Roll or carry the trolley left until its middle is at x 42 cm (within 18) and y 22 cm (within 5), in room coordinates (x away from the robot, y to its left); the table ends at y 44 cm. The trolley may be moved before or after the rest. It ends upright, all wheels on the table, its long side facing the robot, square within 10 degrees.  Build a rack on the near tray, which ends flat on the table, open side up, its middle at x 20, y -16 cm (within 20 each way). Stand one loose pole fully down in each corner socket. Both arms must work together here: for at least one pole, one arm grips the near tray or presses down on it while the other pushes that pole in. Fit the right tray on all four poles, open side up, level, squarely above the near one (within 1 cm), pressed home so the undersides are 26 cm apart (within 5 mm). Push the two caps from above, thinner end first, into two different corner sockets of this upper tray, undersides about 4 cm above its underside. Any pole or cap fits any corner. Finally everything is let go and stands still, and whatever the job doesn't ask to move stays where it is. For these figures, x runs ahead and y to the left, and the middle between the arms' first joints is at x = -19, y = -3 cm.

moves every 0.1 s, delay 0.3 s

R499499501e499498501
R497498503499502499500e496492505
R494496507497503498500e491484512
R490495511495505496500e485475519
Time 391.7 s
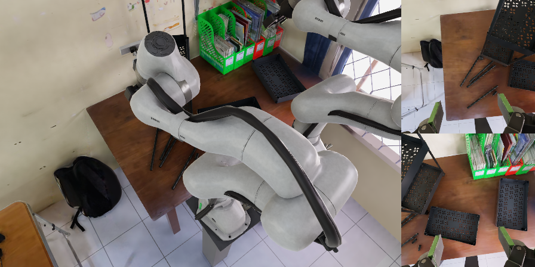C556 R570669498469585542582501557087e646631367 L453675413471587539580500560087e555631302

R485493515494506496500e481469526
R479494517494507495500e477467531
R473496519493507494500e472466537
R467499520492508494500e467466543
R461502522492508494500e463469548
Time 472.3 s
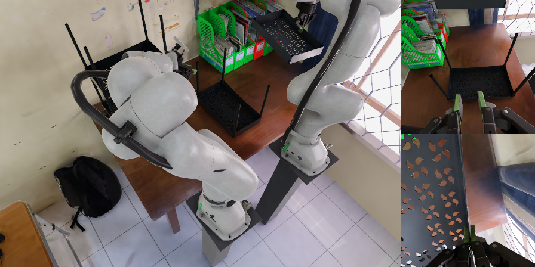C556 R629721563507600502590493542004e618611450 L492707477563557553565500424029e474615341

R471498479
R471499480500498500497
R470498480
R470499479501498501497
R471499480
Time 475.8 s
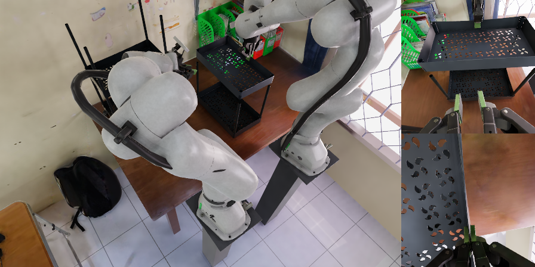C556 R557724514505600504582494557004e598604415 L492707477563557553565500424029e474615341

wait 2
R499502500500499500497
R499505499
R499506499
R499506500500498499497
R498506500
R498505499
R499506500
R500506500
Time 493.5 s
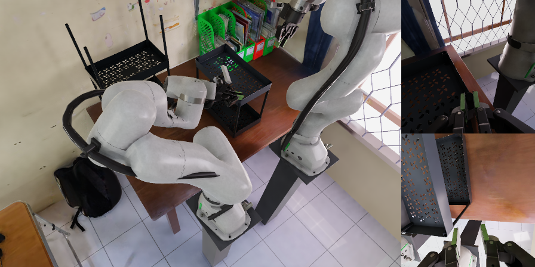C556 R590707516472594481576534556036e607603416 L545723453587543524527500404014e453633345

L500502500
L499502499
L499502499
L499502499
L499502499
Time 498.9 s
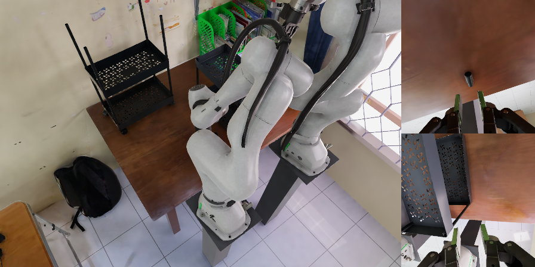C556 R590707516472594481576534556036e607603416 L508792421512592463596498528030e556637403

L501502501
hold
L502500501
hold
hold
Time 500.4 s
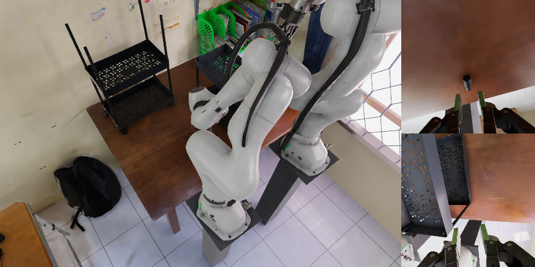C556 R590707516472594481576534556036e607603416 L509796420514591460595499532030e557641406

L499509501
L499508501
L499506500500500501470
L500503501500500501470
L499501500500500500473
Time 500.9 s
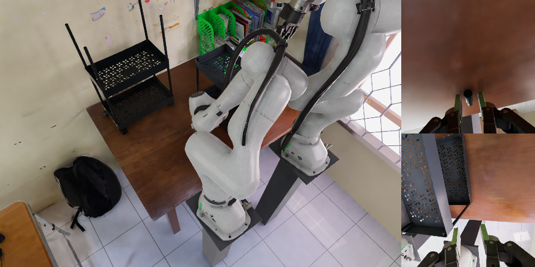C556 R590707516472594481576534556036e607603416 L509803420514591460595499532030e557647410

L499501499500500500483
L499501499500500500486
L499501499500500500486
L499488500503502501486
L499475500505503502490
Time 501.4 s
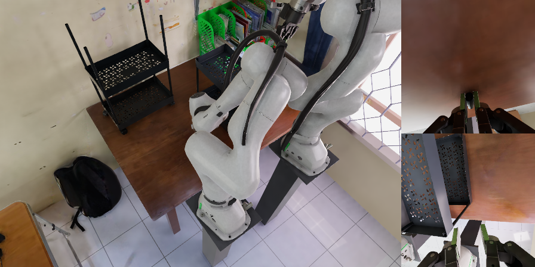C556 R590707516472594481576534556036e607603416 L509804421514591460595500532014e557647409

L498458510511506502490
L496452518514510501490
L491455527515511501490e492460465
L490460529515511500490e489467470
L489463532515512500490
L491462531516511500490
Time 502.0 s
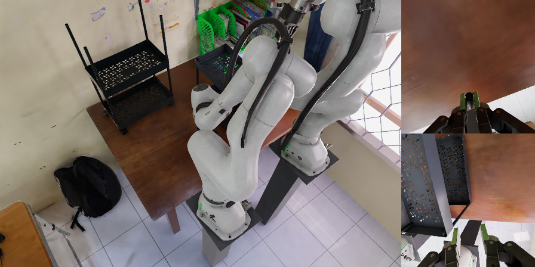C556 R590707516472594481576534556036e607603416 L507788427508597476598497521014e555632398

L490461531516511500490
L491462531515511500490
L491463531515511499490
L491462532516511499490
L491463533516511498490
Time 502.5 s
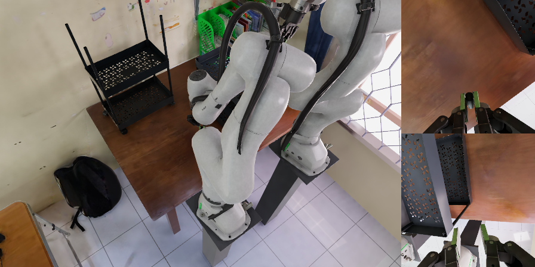C556 R590707516472594481576534556036e607603416 L501768445504600504600496499014e544616384

L493465535516511498490e453486480
L493466538516510497490e456491485
L494467539516510496490
L494468540516510494490
L494469542516509493490
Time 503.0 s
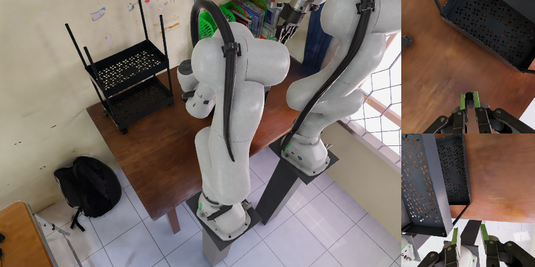C556 R590707516472594481576534556036e607603416 L496749464510595531597497477014e523607374

L498474538514508494490
L498480532512506495490
L498482529511506495490
L496480530511506495490
L497481530511506495490
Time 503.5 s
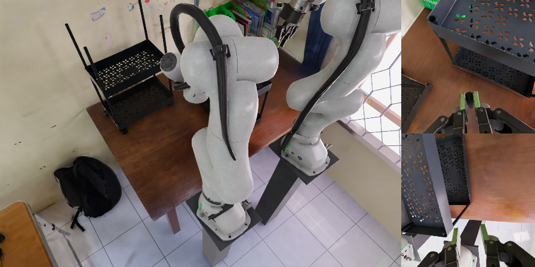C556 R590707516472594481576534556036e607603416 L493733484525581553592497461014e518607374

L498481530511506495490e516510522
L497481531511506495490e514512524
L497481531510506495490
L498483531511506494490
L499485529510506494490
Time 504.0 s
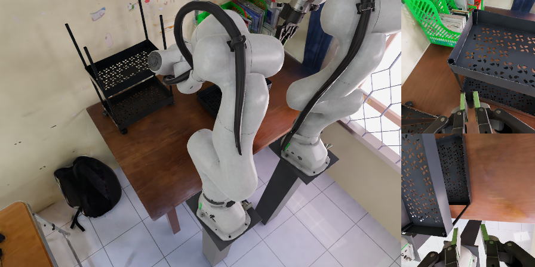C556 R590707516472594481576534556036e607603416 L492723499538566565587498450014e524610382

L500493519506503497490
L505499515504502498490
L510501514505502497490
L508503515505502496490
L505503513503501497490
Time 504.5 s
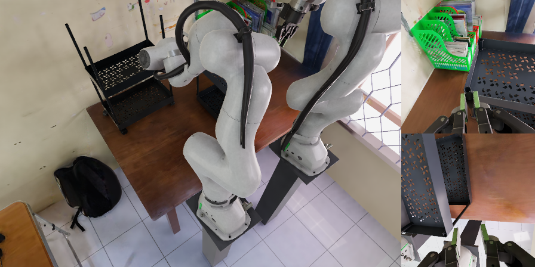C556 R590707516472594481576534556036e607603416 L491716512549552570582500443014e527616393

L504500509502501499490
L504500506502501499490
L503502505
L504503506502501499490
L504502507502501499490
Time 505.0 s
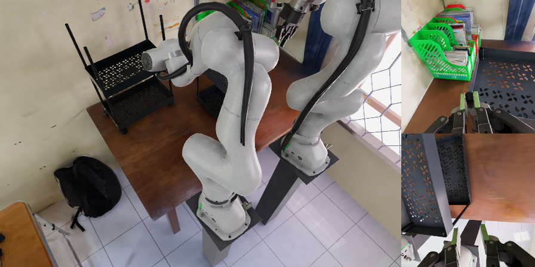C556 R590707516472594481576534556036e607603416 L495717518553546572581500441014e528620398

L504502506
L502501504501501499490
L501499503e504504504
Le504503503
hold
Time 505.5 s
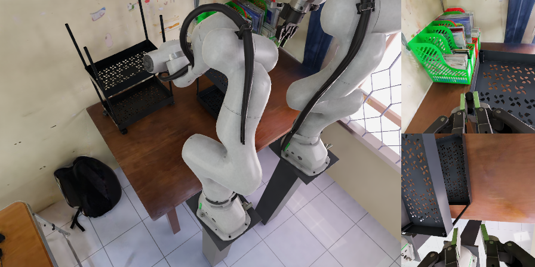C556 R590707516472594481576534556036e607603416 L497718521554543572580500440014e528622401

hold
hold
hold
hold
hold
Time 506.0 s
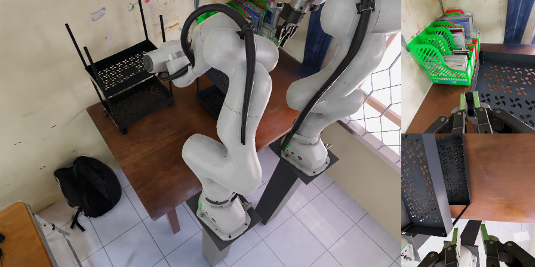C556 R590707516472594481576534556036e607603416 L497718521555542572580500439014e529623402

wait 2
L498502498
L496503497
L496505496
L496506497
L498508499
L499508501
L500505502
L500505502
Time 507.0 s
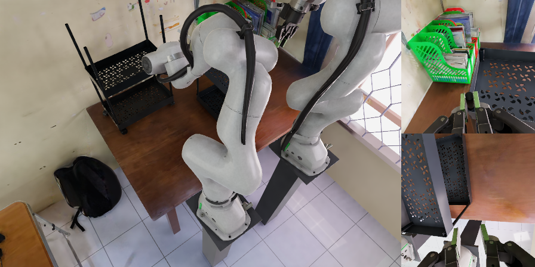C556 R590707516472594481576534556036e607603416 L496720520555543572580500440014e529623402

L500506501
L499506501
L499506501
L500505501
L500506501
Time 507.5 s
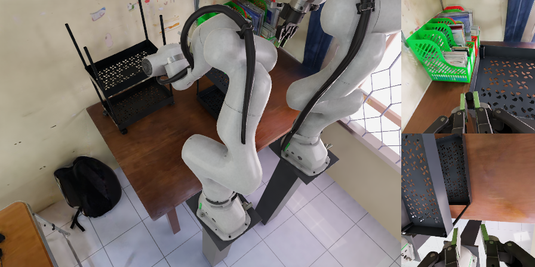C556 R590707516472594481576534556036e607603416 L496723520555543572580500439014e529625404

L500506501
L499505501
L499505500
L499505500
L500505500
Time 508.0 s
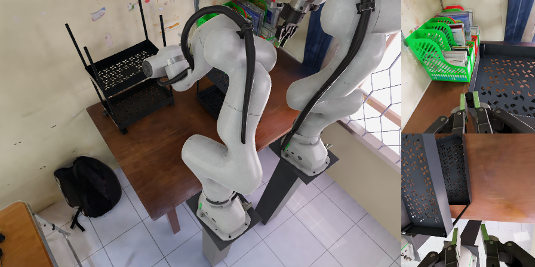C556 R590707516472594481576534556036e607603416 L496724520555542572580500439014e529626405

L500505500
L500505500
L499505499
L500500500
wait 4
L500500500500500500518
L500500500500500500518
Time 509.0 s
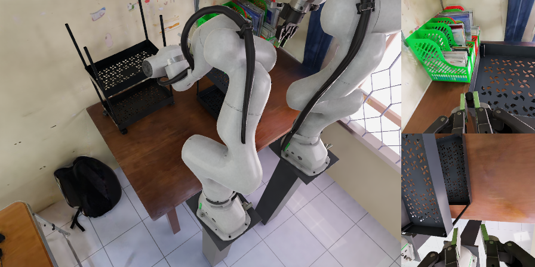C556 R590707516472594481576534556036e607603416 L496724520555542572580500439014e529626405

L500500500500500500518
L500499500501500499510
L496493496
L493487491
L488478483
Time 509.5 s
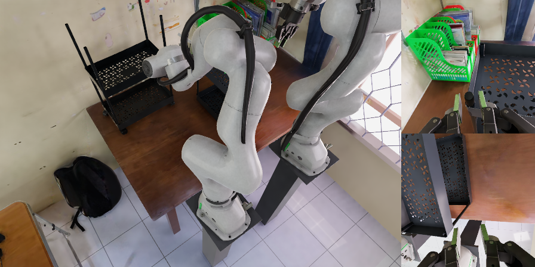C556 R590707516472594481576534556036e607603416 L496724520555542572580500439031e529625404

L486474479
L488478482
L491484486
L498494494
L500498498
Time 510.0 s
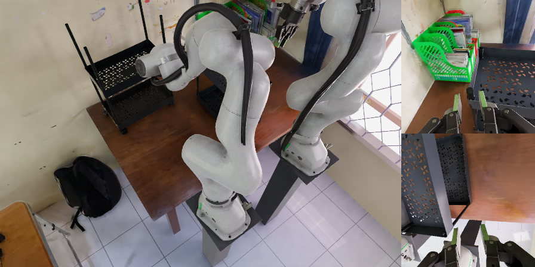C556 R590707516472594481576534556036e607603416 L490715514555541573580500440032e526620399

hold
hold
hold
hold
hold
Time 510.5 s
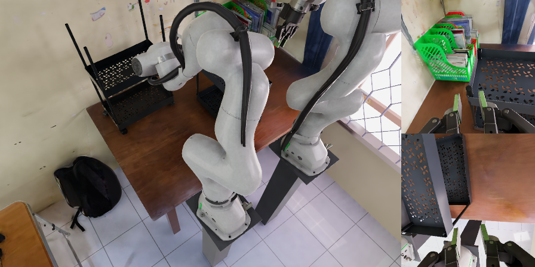C556 R590707516472594481576534556036e607603416 L489713511555541572580500439032e524617395

hold
hold
hold
hold
hold
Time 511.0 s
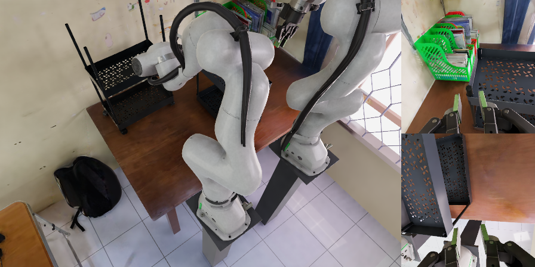C556 R590707516472594481576534556036e607603416 L489713511555541572580500439032e524617395

hold
hold
hold
hold
hold
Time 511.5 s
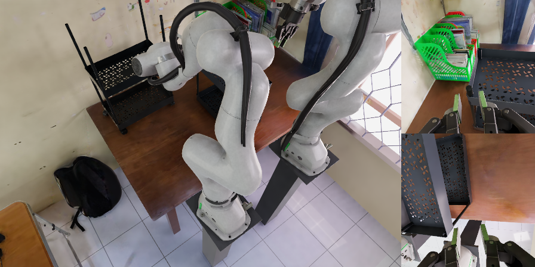C556 R590707516472594481576534556036e607603416 L489713511555541573580500439032e524617395

done
